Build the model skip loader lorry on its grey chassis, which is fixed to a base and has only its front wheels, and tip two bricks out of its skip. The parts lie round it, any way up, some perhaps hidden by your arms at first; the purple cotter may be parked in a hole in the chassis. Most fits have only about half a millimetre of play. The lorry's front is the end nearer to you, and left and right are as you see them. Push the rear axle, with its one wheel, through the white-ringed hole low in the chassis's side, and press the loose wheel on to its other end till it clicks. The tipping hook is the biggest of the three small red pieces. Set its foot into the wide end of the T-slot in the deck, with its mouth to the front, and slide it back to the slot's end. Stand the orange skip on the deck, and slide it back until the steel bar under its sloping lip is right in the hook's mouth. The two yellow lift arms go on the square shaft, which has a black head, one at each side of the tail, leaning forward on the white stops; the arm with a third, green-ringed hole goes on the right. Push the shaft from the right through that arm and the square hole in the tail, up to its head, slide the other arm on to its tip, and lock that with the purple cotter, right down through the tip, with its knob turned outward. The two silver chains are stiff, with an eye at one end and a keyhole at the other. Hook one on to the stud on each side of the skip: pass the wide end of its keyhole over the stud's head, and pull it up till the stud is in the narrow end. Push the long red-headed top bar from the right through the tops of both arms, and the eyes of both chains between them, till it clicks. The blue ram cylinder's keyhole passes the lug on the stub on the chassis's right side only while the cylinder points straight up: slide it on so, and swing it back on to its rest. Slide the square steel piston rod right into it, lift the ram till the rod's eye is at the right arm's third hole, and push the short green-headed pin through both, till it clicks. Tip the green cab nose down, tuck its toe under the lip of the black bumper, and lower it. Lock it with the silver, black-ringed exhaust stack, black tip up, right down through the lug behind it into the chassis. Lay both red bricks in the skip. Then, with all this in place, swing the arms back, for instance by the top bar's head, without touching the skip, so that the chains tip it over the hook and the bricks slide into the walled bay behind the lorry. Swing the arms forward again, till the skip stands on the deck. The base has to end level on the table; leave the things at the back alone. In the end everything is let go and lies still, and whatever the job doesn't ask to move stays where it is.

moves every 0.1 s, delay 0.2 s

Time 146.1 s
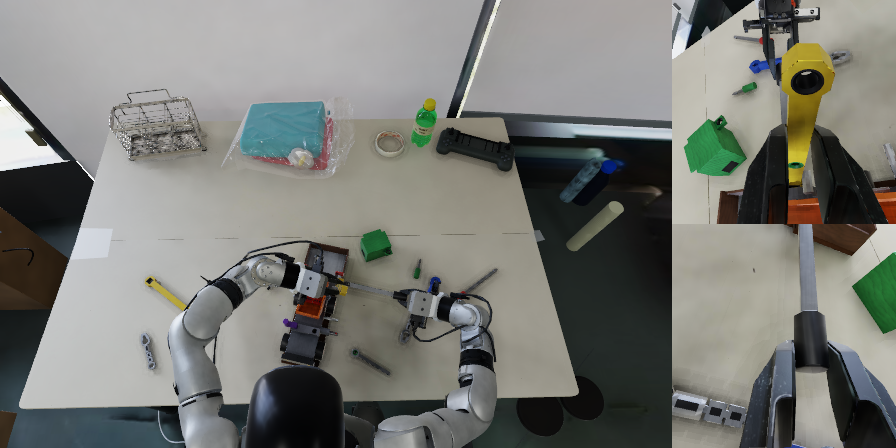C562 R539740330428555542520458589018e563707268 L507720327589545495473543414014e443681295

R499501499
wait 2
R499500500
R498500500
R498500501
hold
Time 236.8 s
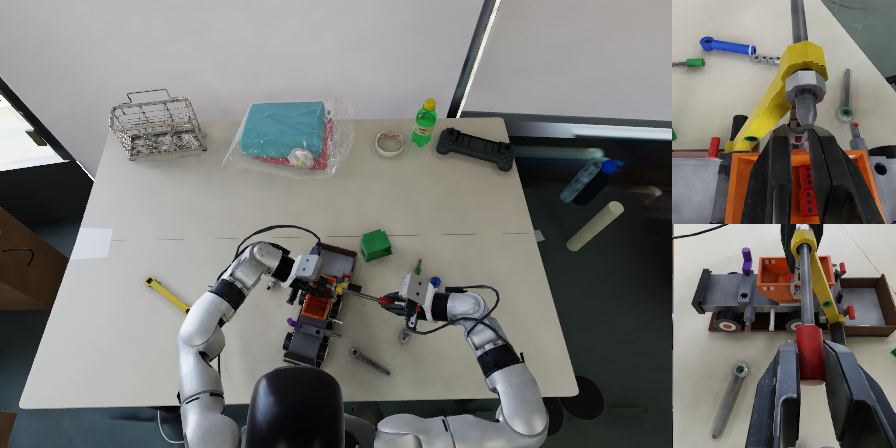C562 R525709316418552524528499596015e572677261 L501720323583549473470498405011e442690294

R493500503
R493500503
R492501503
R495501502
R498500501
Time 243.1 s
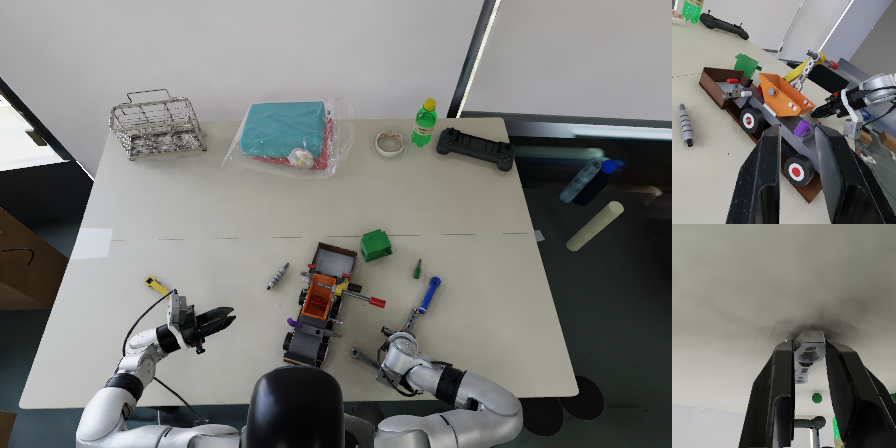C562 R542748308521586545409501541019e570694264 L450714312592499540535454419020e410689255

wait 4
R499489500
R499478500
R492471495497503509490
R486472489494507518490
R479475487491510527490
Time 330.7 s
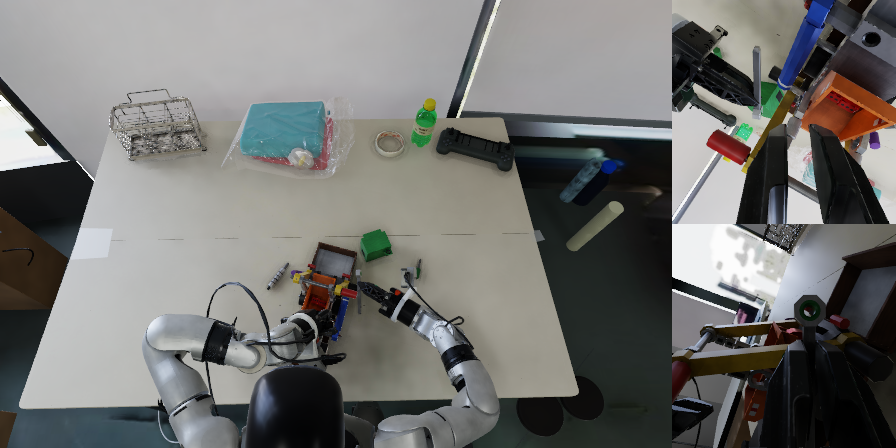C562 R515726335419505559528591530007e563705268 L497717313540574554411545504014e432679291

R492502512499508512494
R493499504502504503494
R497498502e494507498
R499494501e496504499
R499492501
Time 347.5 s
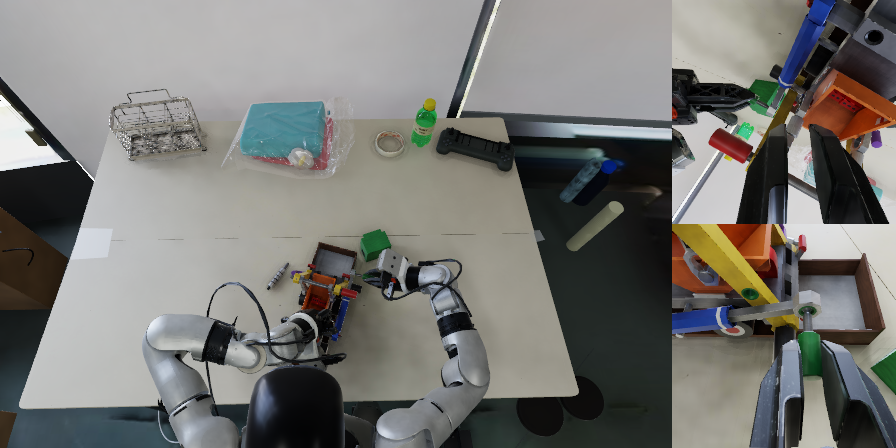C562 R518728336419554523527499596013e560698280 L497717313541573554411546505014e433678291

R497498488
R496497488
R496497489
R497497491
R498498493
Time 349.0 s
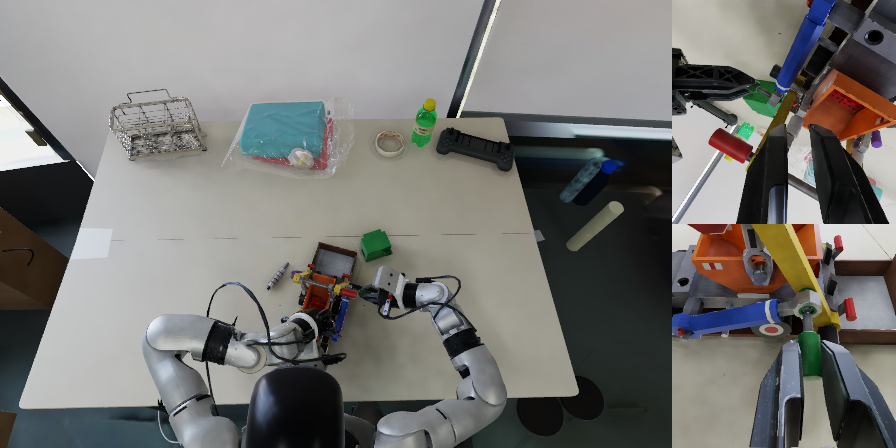C562 R516727327419553524527499596013e565697273 L497717313541573554411546505014e433678291

hold
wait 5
R499500500
R498500499
R497500500
R495500501
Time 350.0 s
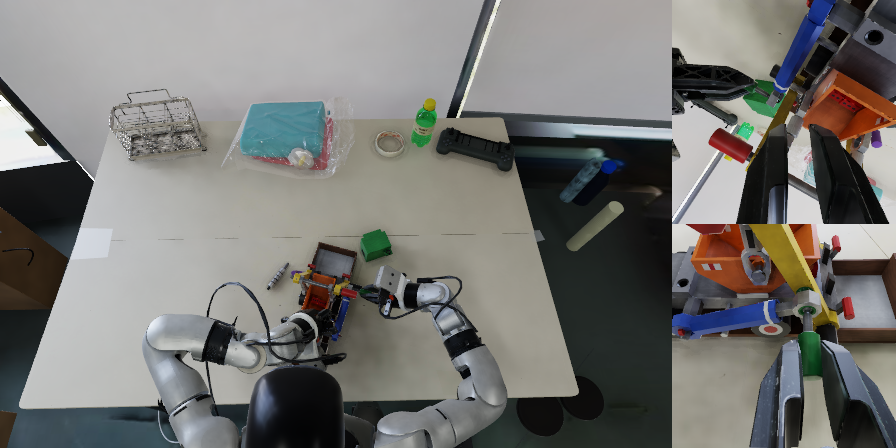C562 R516727327419553524528499596013e565697272 L497717313541573554411546505014e433678291

R494500502
R492500502
R492500501
R492500501
R494500501
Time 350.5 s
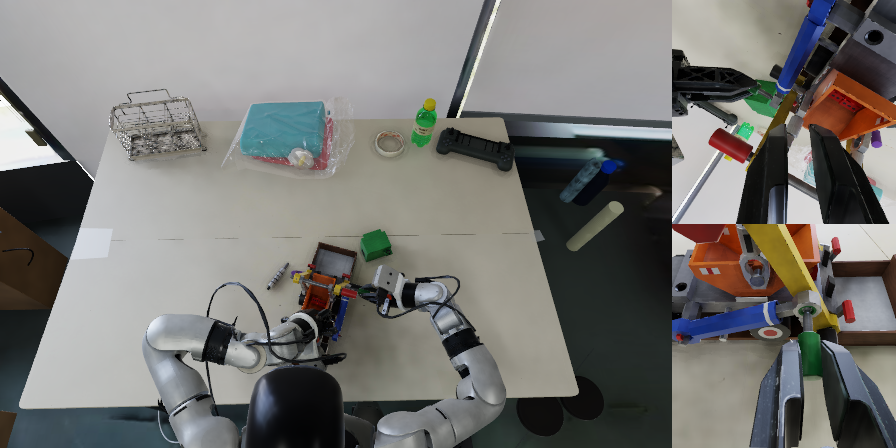C562 R515727328419553524528500596013e565697273 L497717313541573554411546505014e433678291

R495500501
R497501501
R497501501
R497501500
R498501500
R498500500
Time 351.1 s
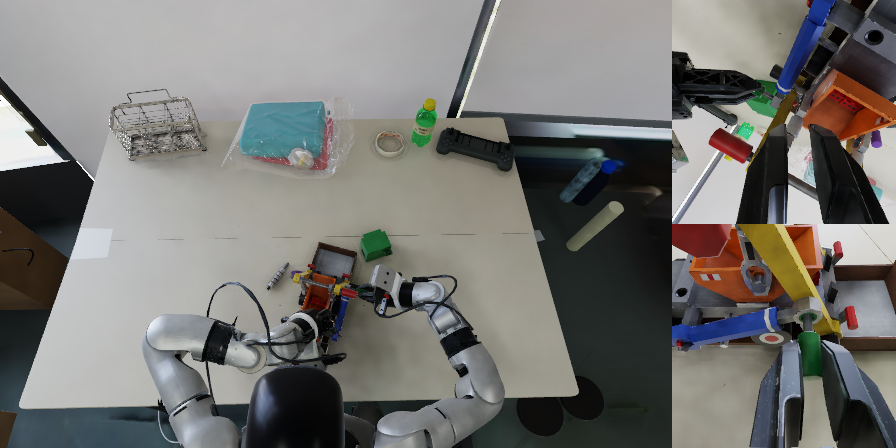C562 R514727328418553524528500596013e565697273 L497717313541573554411546505014e433678291

hold
hold
hold
hold
R498500500
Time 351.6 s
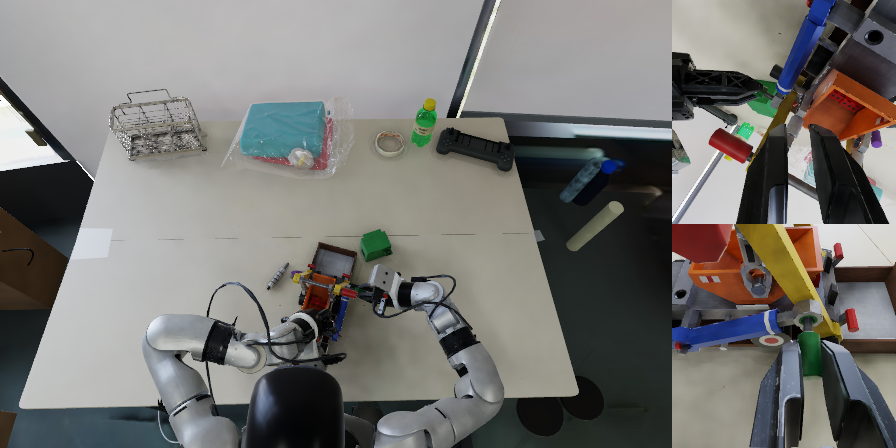C562 R513727328418553524528499596013e564697274 L497717313541573554411546505014e433678291

R496500501
R495500502
R494500502
R495500502
R495500502
R497500501
hold
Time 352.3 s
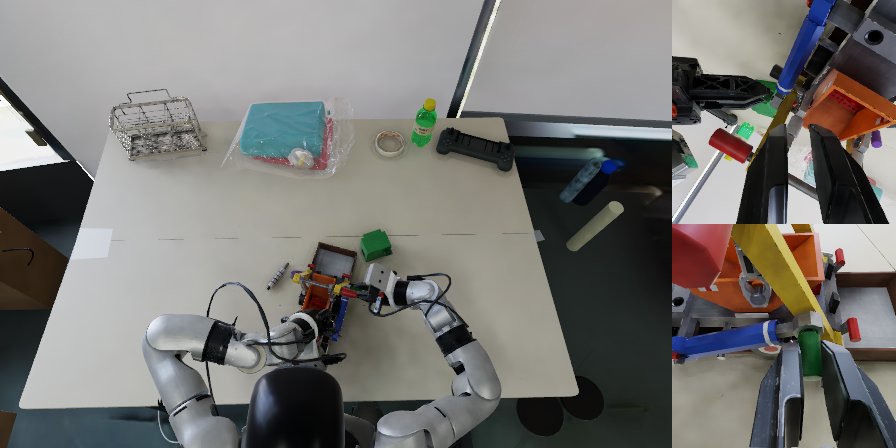C562 R511727329418553524528499596013e564698275 L497717313541573554411546505014e433678291

hold
hold
R499500501500500501514
R499500500500500501512
R499500501500500501509
R502500501
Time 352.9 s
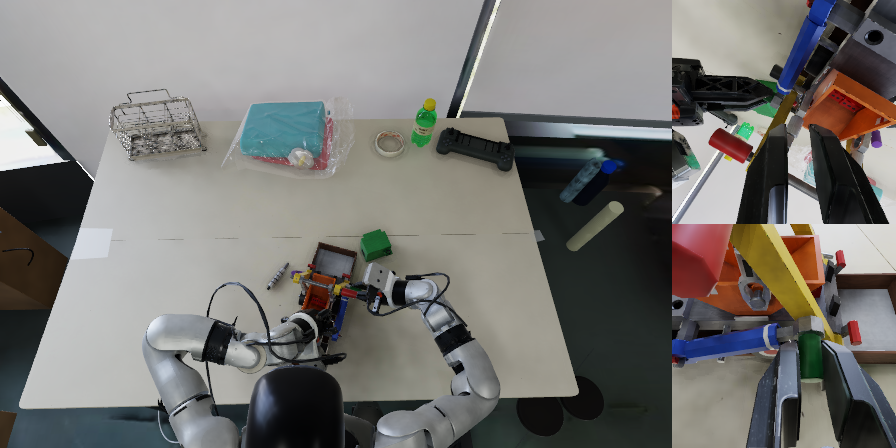C562 R510727329418552524527500596019e563698275 L497717313541573554411546505014e433678291

R502500501
hold
R510494497
R518489494
R524481502499508499500
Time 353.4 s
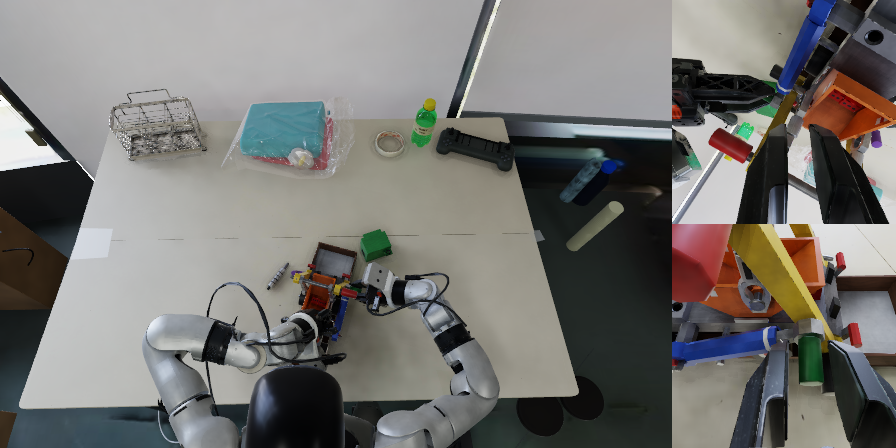C562 R511727329418552524528499596024e563698275 L497717313541573554411546505014e433678291

R523476510497515499500
R520482520495524498540
R515489526495527497540
R515501532493533496540
R518508537492537495522
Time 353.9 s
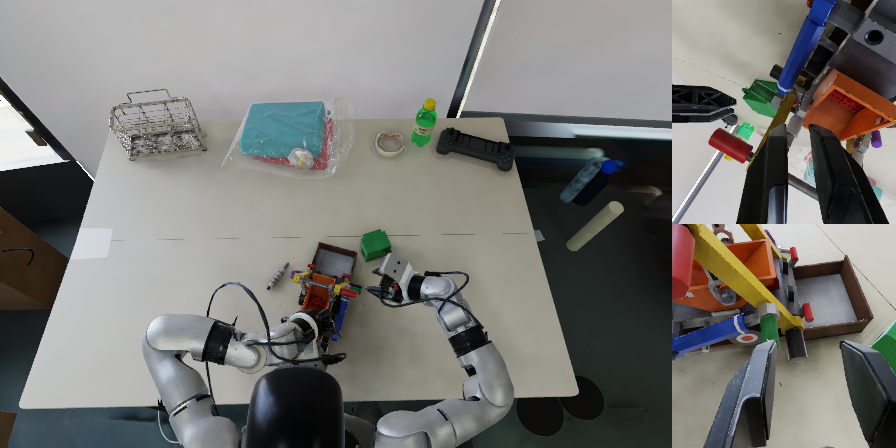C562 R520720334427557539547500588048e566693273 L497717313541573554411546505014e433678291

R520520538491540494510
R524527539490541493500
R521529530491533494500
R518527522493526495500
R513517511497514497500
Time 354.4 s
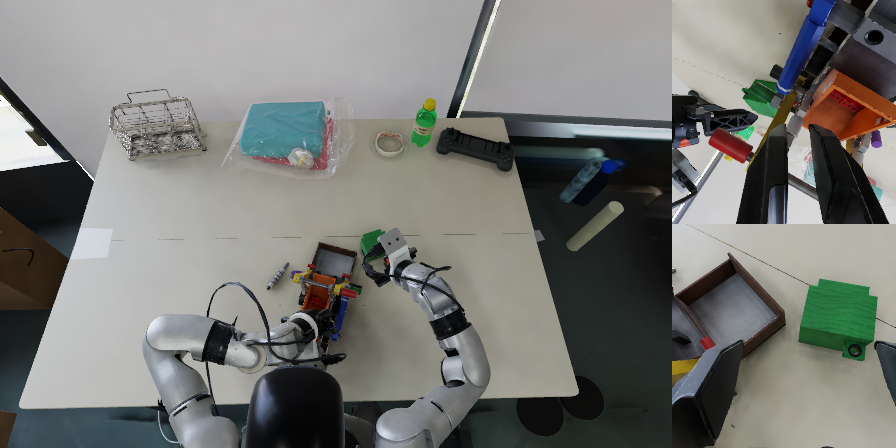C562 R526726351462567564586501551079e559696282 L497717313541573554411546505014e433678291

R506506504499506499500
R503499501
hold
hold
hold
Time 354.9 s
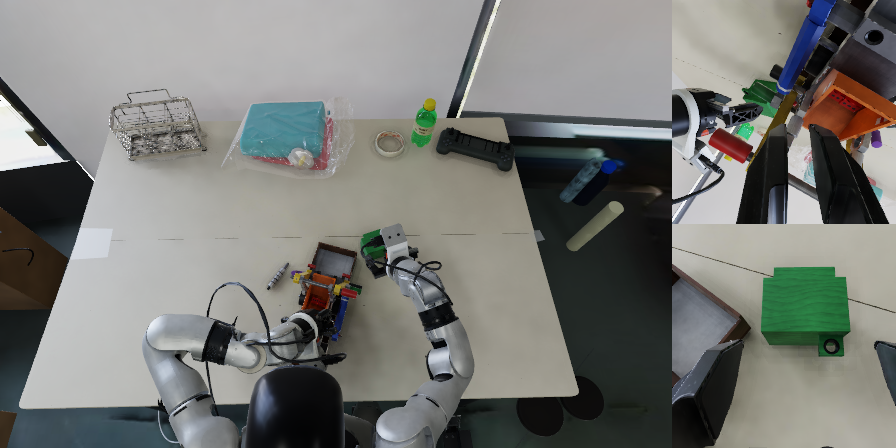C562 R529731355475570567594500535079e554699285 L497717313541573554411546505014e433678291

hold
R498505505
R496509510
R496509510
R497508509
R497508509
R496507509
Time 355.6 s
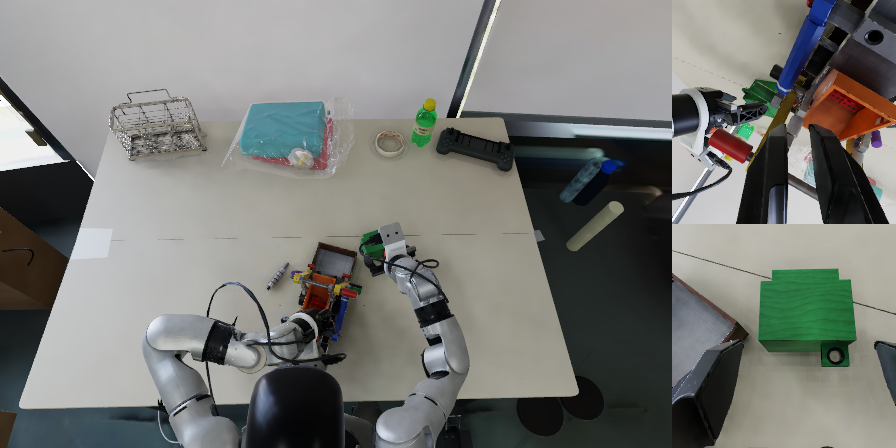C562 R528734357475571566594501535079e552699287 L497717313541573554411546505014e433678291

R497505508
R497505507
R497505507
R497505507
R497505507
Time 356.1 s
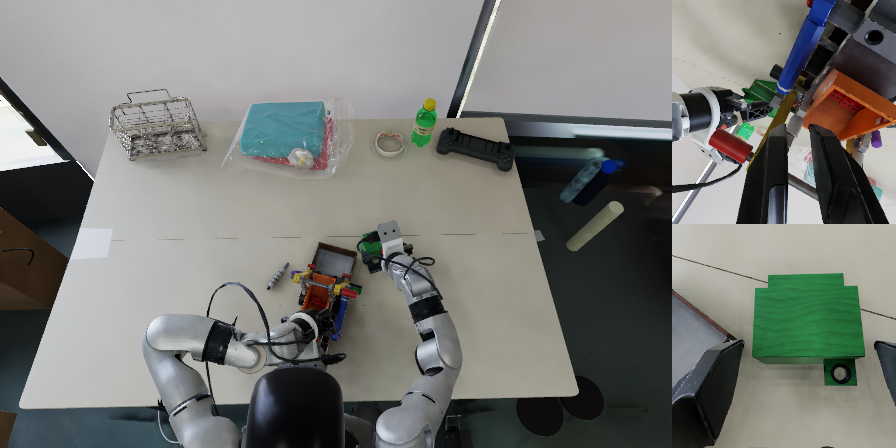C562 R527737360475571566594501534079e549699289 L497717313541573554411546505014e433678291

R497503505
R498501503501499499460
R497499501501499499460
R497499501501499499460
R497499501500498499460
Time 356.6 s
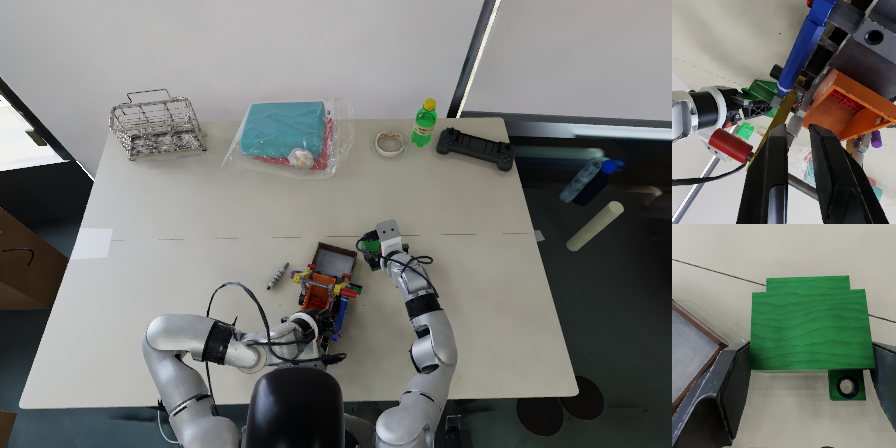C562 R527739362475570567594501534065e547699290 L497717313541573554411546505014e433678291

R497499501500498499460
R498500501500499499460
hold
hold
hold
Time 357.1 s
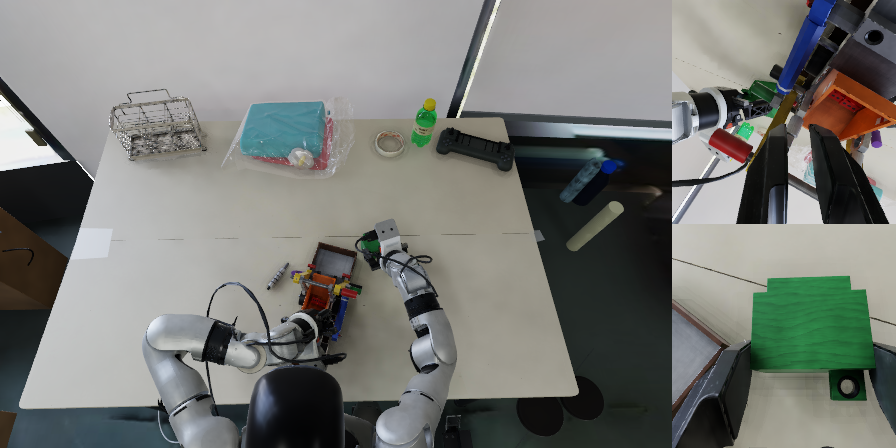C562 R527739362475571566594500535064e547699290 L497717313541573554411546505014e432678291

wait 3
R503489500 L494498500496500497500
R506478499 L489496500491500494500
R503461494504496505490 L485493499483501489500
R500449489509493510490 L485491497477502485500
R488443475516485519490 L485487496470502480540
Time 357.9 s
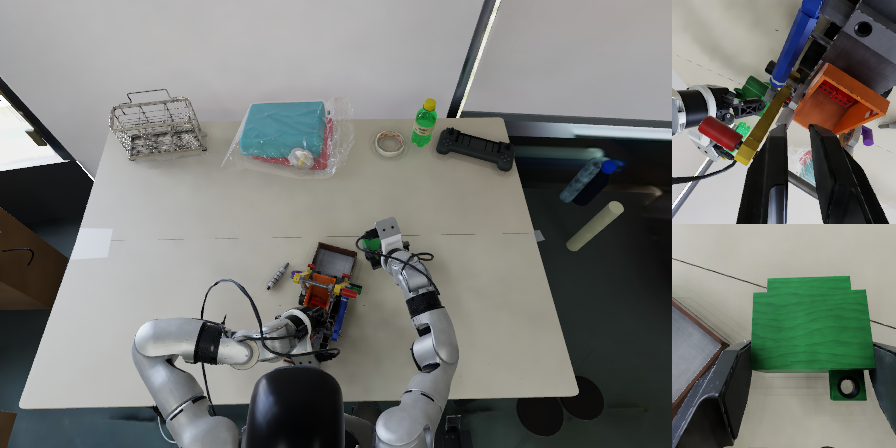C562 R528735362476571566593499536064e549698289 L494716314543574551413550501014e428677287

R478442464521478526490 L487483495465503476540
R471437458528474532490 L489478497459503471540
R469429458533472535490 L491473498455502467537
R472429456534472536490 L494469500453500464524
R476431455535472536490 L496467502453500464510
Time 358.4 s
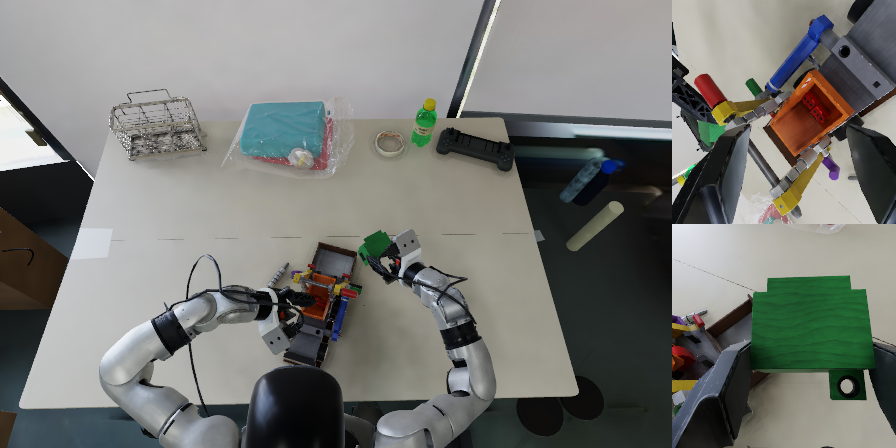C562 R524716347440542568579517559064e562699275 L486712314567573514432568472066e419677279

R480438453534473536490 L499467504453499464500
R482446451533473535490e488524490 L501466506453498464500
R487457453530476532490e485522496 L506466507453497465500
R489468456527479529490 L509466508452498466500
R492483465519483523490 L514468508456498468500
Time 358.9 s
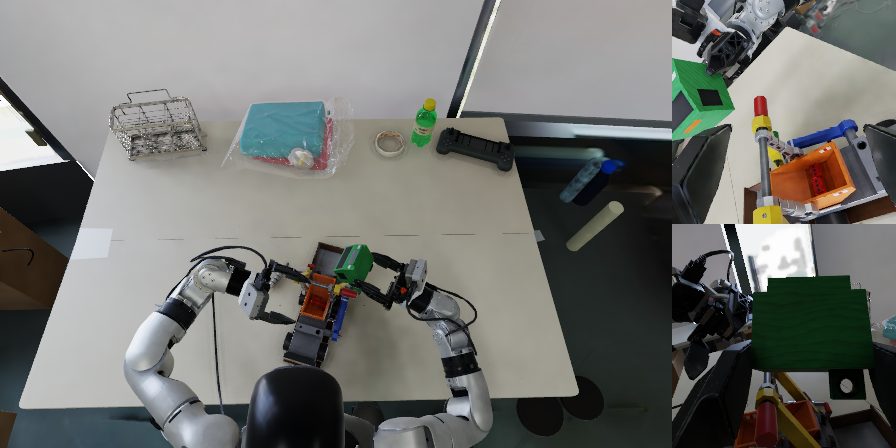C562 R513692327411472537535513593064e562709265 L487701313594524478467556424082e424687283

R495490473514487517490 L516470508459499470500
R499495486508493509490 L518475506467499476500
R501498493503497505490 L519479505474499481500
R503500498 L512486503485500489500e506513499
R502500498 L505492501493500494500e503509498
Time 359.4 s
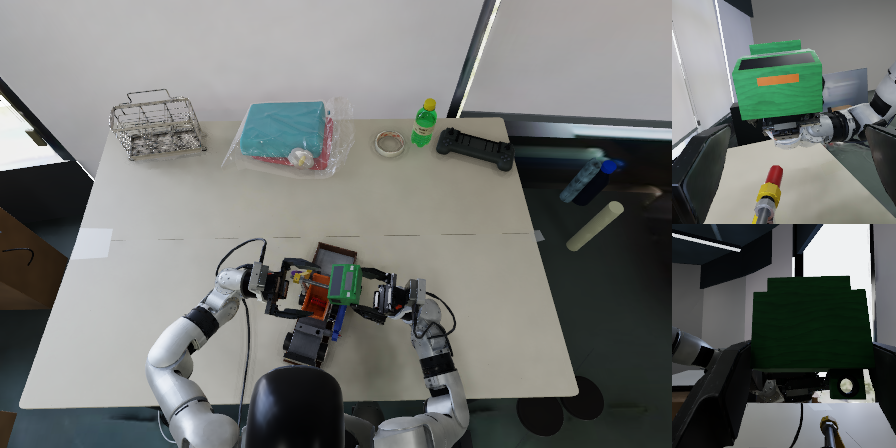C562 R510686315419443508512497599064e555716266 L494690315593469482485512402082e428696285

R502500499 L500495501
R502500499 L499496500
R502500499 L499497500
L499497499
L500498499
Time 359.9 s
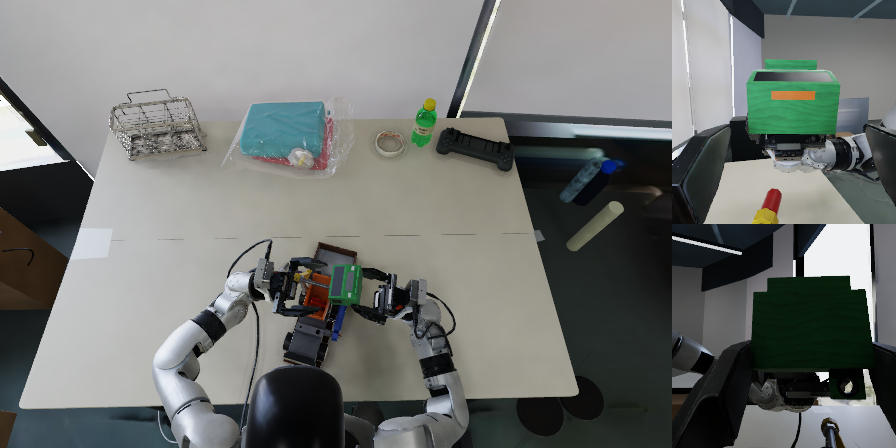C562 R510686315419441508512497599064e555716266 L496688316591461486487504401082e430699285

hold
hold
hold
L508495499
L516492498
L515493497
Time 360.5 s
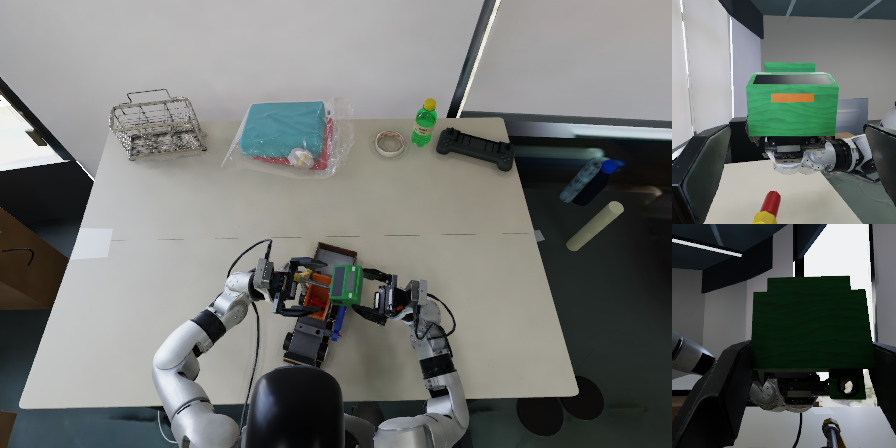C562 R510686315420441508512497599064e555716266 L497688316591460486487504401082e430699285

L514496497
L513497497
L514496497
L512497497
L509498498
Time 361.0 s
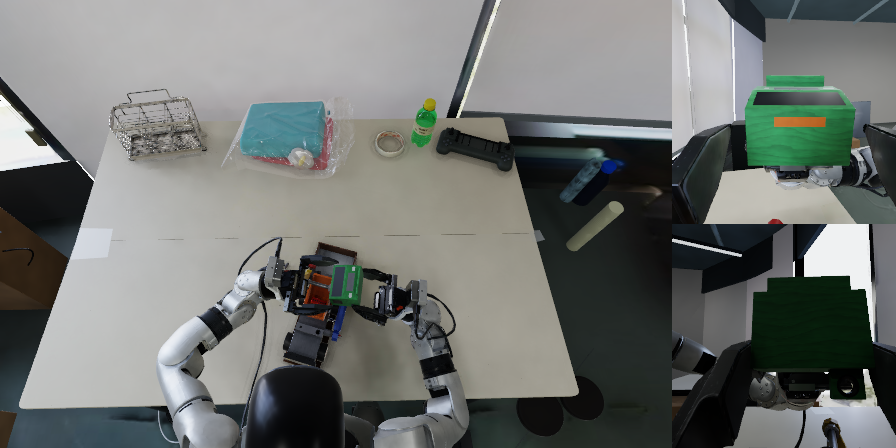C562 R510686315420441508512497599064e555716266 L502684316590459487487504401082e432698286

L508499498
L508498497
L509498497
L509498497
L507499497500501500460
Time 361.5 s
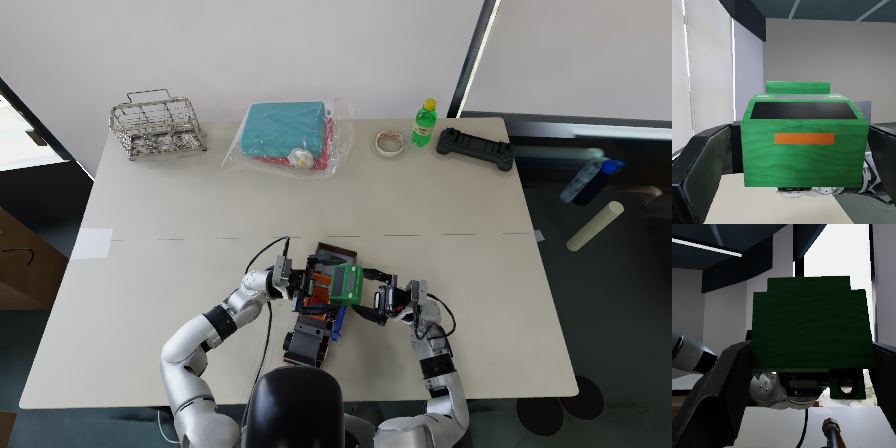C562 R510686315420441508512497599064e555716266 L506683316590459487487503401082e433698287

L504500498500500500460
L502501498501500500460
L502501499500500501460
L501501499500500501460
L501501499500500501460
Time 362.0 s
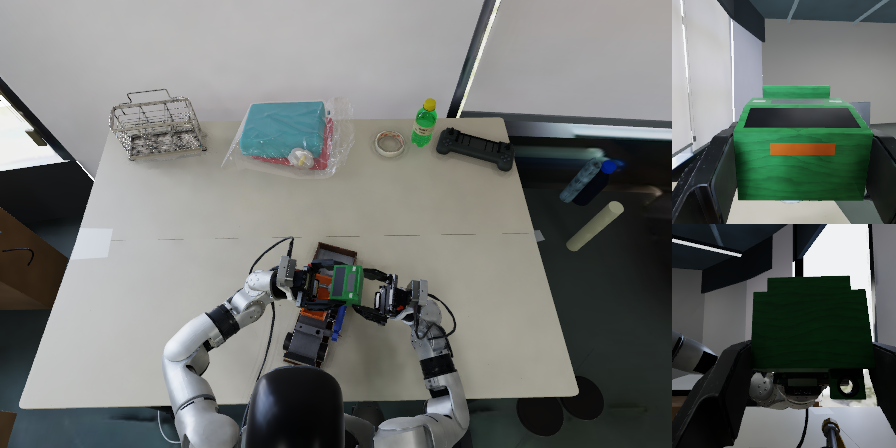C562 R510686315420441508512497599064e555716266 L507682315590459487487504401064e434698288

hold
hold
hold
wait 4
R500500500500500500516
R500500500500500500516
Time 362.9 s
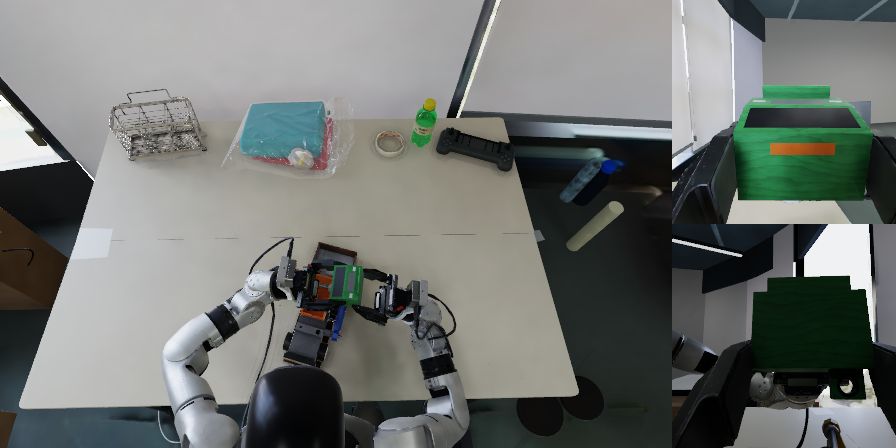C562 R510686315420441508512497599064e555716266 L507682315590459487487504401064e434698288

R500500500500500500513
L498495501501500497490
L498495501501500497490
L498496502
L498497502
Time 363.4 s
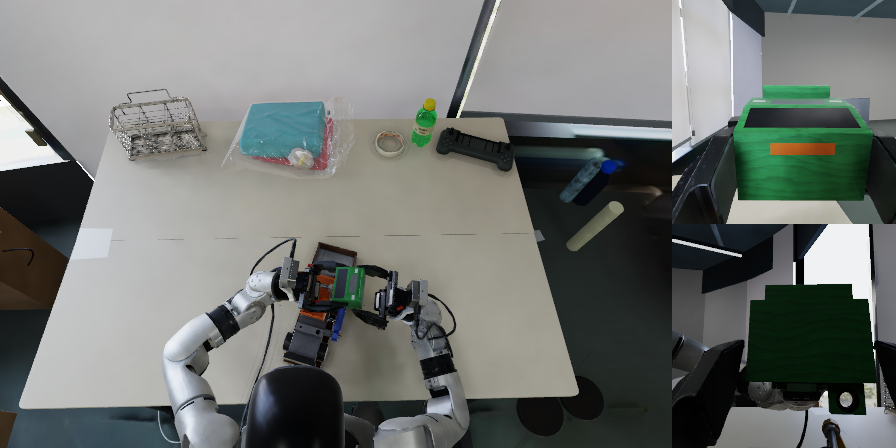C562 R510686315420441508512497599079e555716266 L508683315591461487487503401064e434698288

R509507499
R519515497
R523533494499500491500
R522545490498500483500
R513561485497499470500 L497505490507504504490
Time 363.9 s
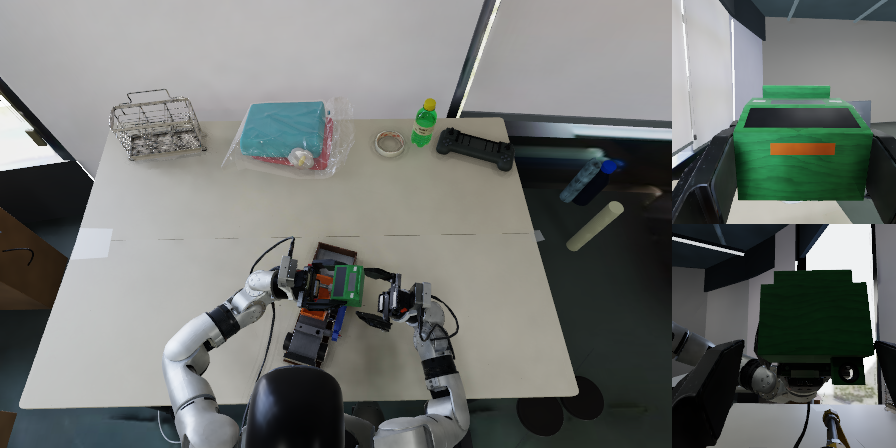C562 R513689314419442507511497599079e555716264 L508683315591460487487503401064e434698288

R505571481497498463500 L495509480513507508490
R500571480496497461500 L492517469524513515490
R499567480496497463500e516484492 L491523462530518520490
R500554484497497470500e514484495 L487529463537521525490
R500545487497498476500 L484533466540523527490
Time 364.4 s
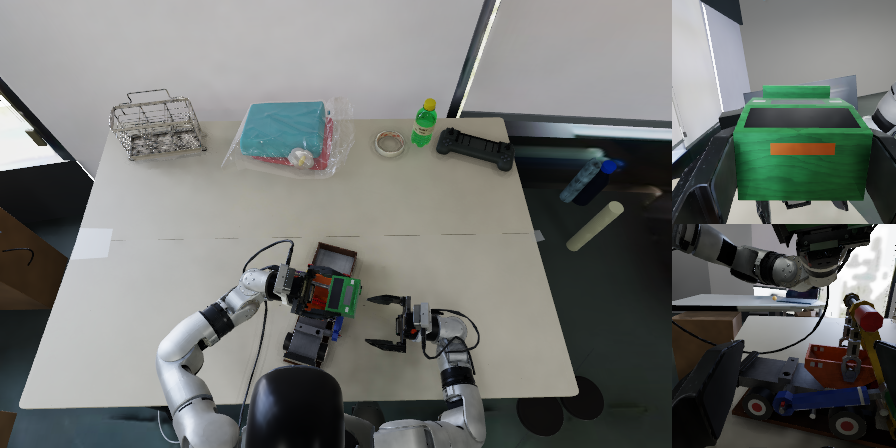C562 R517715307401485505506495600079e560713260 L505685308592474471476520405064e432694288

R500527492498500487500 L483536472542523528490
R503513496499501494500 L481537477542523528490
R503504499 L480537484542523528490
R503502500 L479536489542523528490
R503503500e504494502 L479535496542523528490
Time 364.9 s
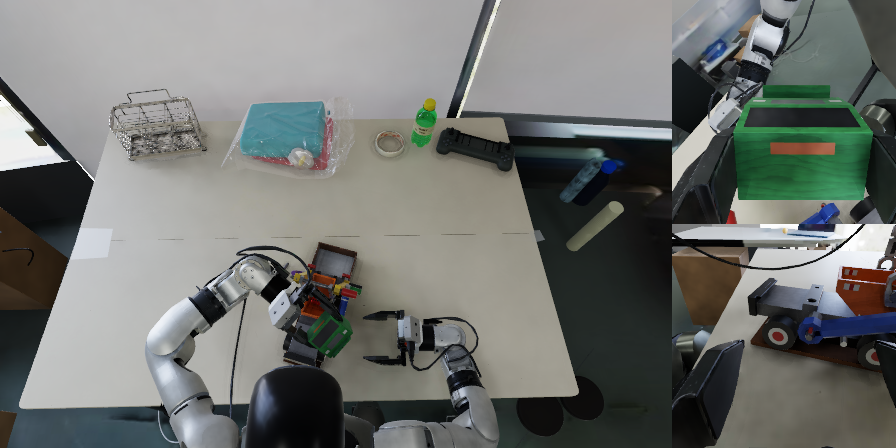C562 R517728303401510502502495600079e564709258 L499698295573538444433549445064e432683290

R503502500e504493502 L479535500543523529490
R502500501 L479534508543522528490
L478534514543521528490
L480533521537518525490e515478502
L482533525533516522490e516481502
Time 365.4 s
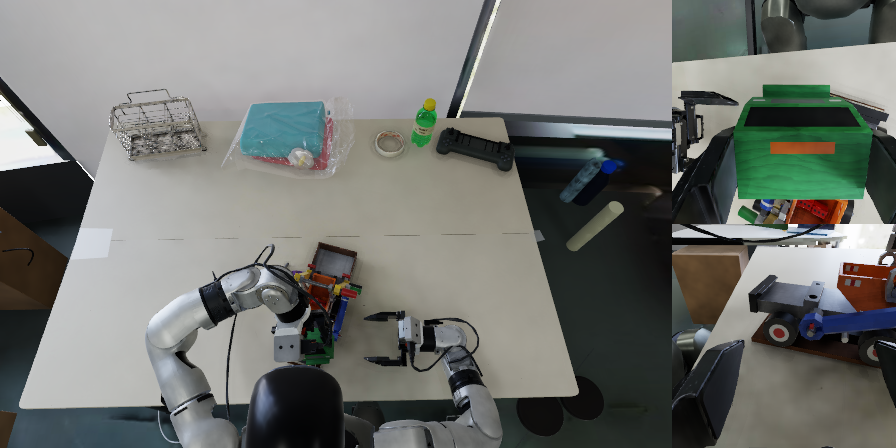C562 R517729302401511503502495600079e565708259 L490711294526591468405530505064e436673292

L487535519520509514490
L492537511509503507490
L496523506503499502490
Re502496503 L498511505
Re502496503 L498504504
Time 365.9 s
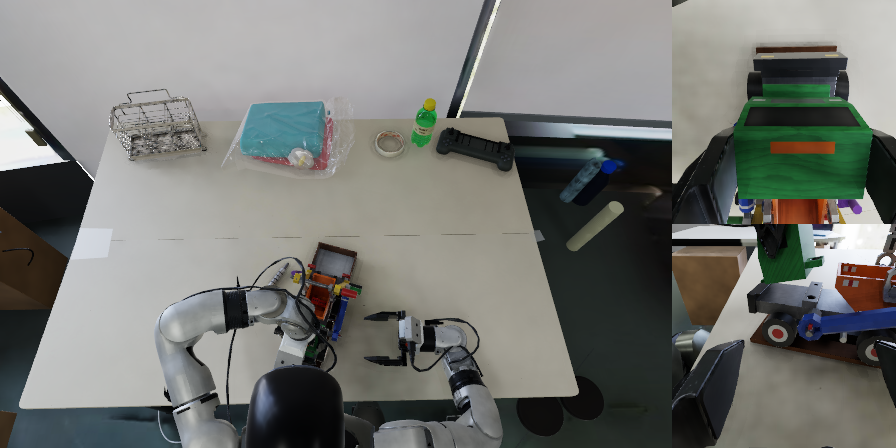C562 R517729302401511503503496600079e565708259 L485724299500600499405501530064e441669293

L498503503
L498503502
L498503503
L498502502
L499501501
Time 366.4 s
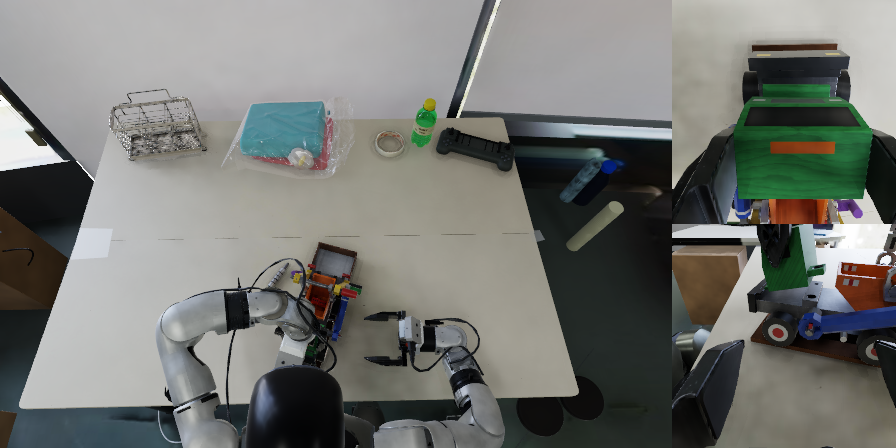C562 R517729302401511503503496600079e565707259 L485725300500600500405500530064e441670294

hold
hold
hold
L500503500498499501490
L500506500497499501490
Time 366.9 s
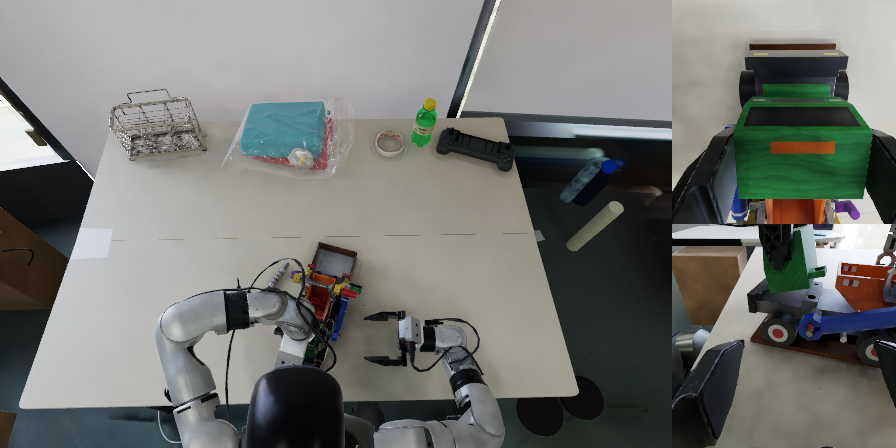C562 R517729302401511503503496600079e565707259 L484725300500600500404500529064e441670294

L500506501497499501490
L500506499
L500503499e503494500
Le503493499
hold
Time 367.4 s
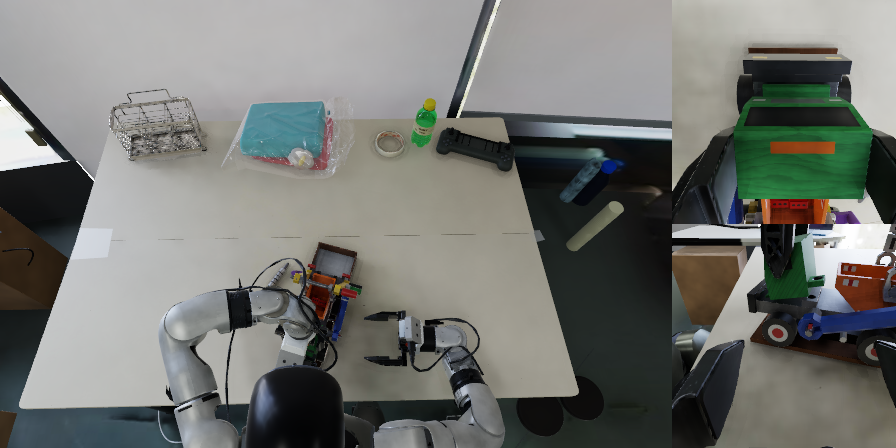C562 R517729302401511503503496600079e565707259 L484728300499600497404500528064e442671294

hold
hold
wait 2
L500501498498500500490
L500501496
L499501496497501501490
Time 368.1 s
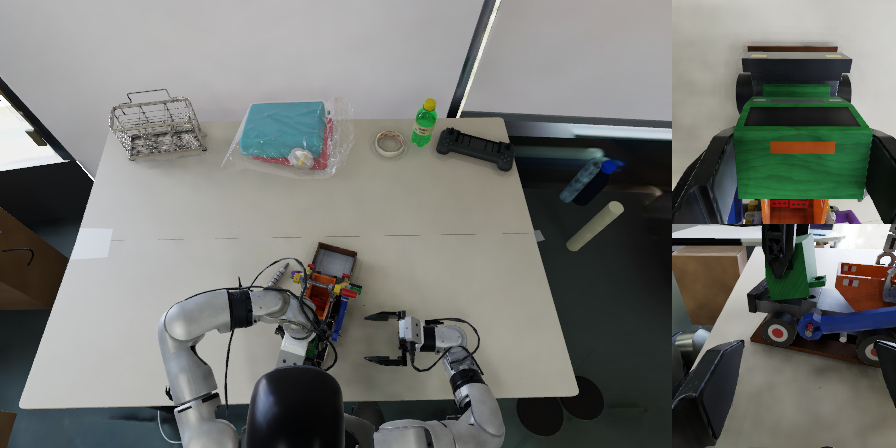C562 R517729302401511503503496600079e565707259 L484728301499600498404499528064e442669294

L499501495497501501490
L498501494496501502490
L498501494495501502490e504495500
L498501496496500502490e504495500
L499501498
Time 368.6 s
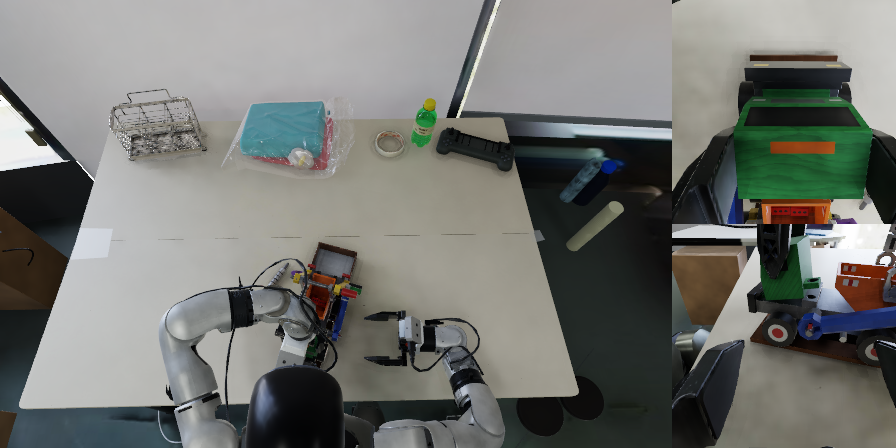C562 R517729302401511503503496600079e565707259 L484728299498600493404500528064e442669294

hold
hold
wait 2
L500501500496501501490
L500502501492501502490
L500502502490501503490
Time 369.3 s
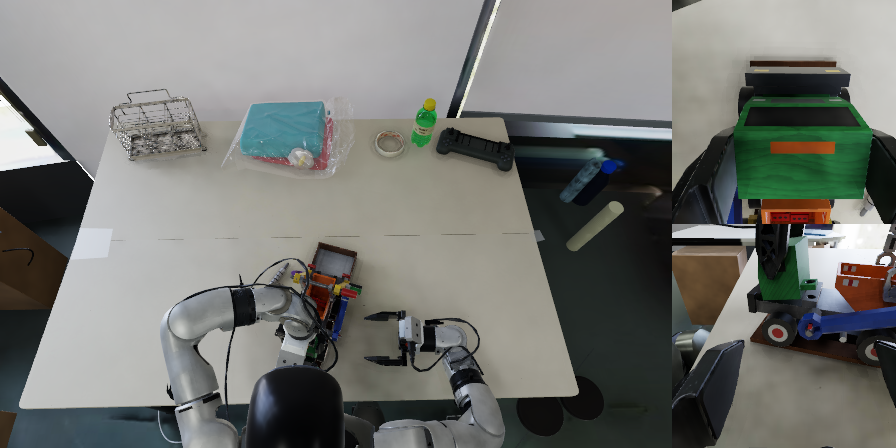C562 R517729302401511503503496600079e565707259 L484728299497600491404499528064e444668294

L500502502491500503490
L500502502492500502490
L500502503492500502490e514499502
L500501502494500502490e511497501
L498501502
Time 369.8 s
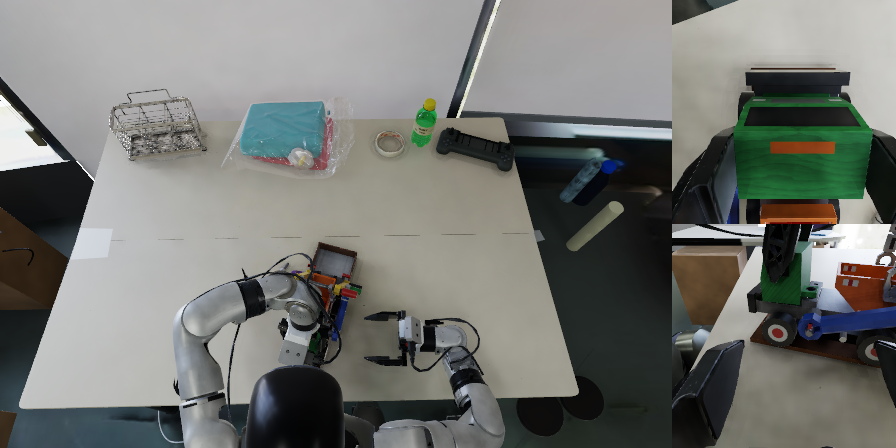C562 R517729302401511503503496600079e565707259 L484729299493597478404499528064e448671296

hold
hold
hold
L499501501501500500516
L499500501501500500516
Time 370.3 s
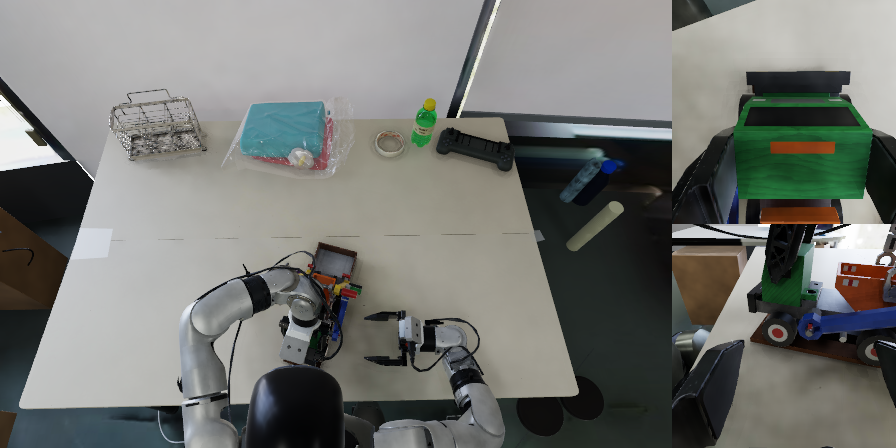C562 R517729302401511503503496600079e565707259 L484729299492596474404500529064e450670296

L499500501501500500514
L501499503
L501499502
L502498502
L502498501
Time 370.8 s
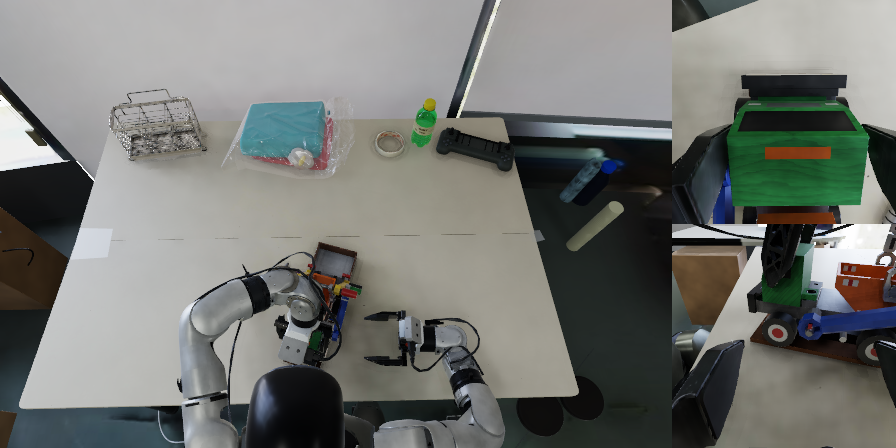C562 R517729302401511503503496600079e565707259 L484729299491596474404499529079e450670296

L502490503
L502481505
L502471507499498499500
L502467508498496499500e506478494
L498469511497483495460e495477492
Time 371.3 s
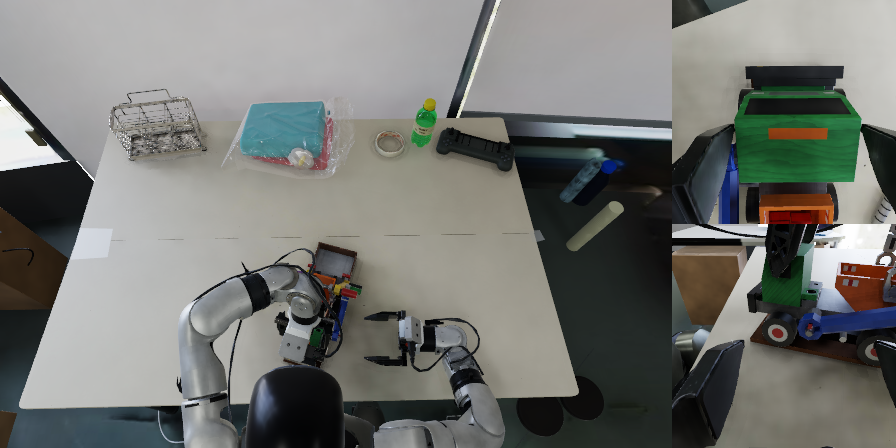C562 R517729302401511503503496600079e565707259 L484725301492597475404499529079e450668296

L492474514495471493460
L488485515493458489466
L489491517493452488485
L487498518492449488495
L487502519492448487500
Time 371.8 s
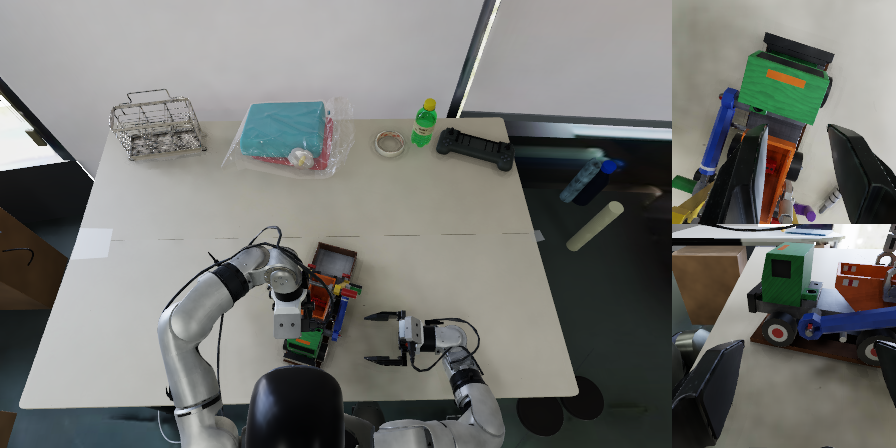C562 R517729302401511503503496600079e565707259 L481714307512595472401510491035e444661292

L486506520492448487500
L486510520492448487500
L486514520492448487500
L485517520491448487500
L484523522491445487500
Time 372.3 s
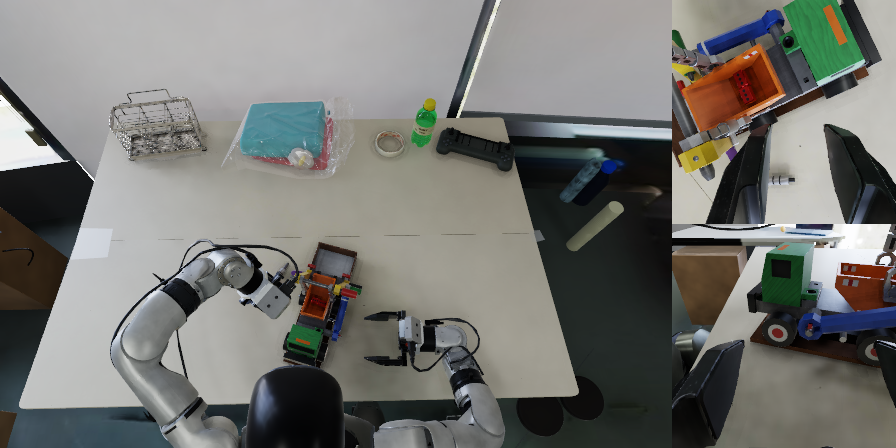C562 R517729302401511503503496600079e565707259 L474715316549587490442524422032e429661283

L482526523490443486500
L480532523490441485500e484520491
L479535524491441485500e487524495
L483534523493445486500
L486530524495450487500
